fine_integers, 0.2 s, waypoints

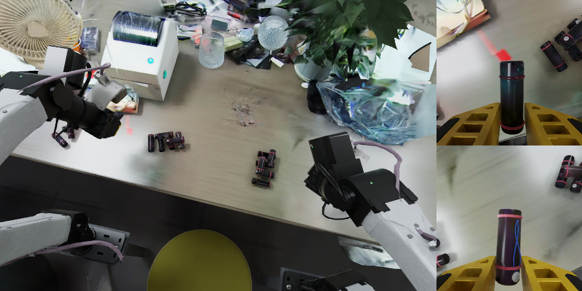R 244 -247 124, 42 -22 -88, -44 -90 1, 18. L 271 301 123, 31 -13 -94, -31 -95 3, 18. Camera 7 1 713, 42 3 -91, 20 -98 6
24447,-24704,12377,28564,-6583,7224,1806,27126,30104,12349,29815,-4744,5069,1775

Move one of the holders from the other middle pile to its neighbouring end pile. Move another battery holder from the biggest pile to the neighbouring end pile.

24196,-31978,11960,26377,-11079,6760,392,26579,35137,12056,30993,2343,5159,472
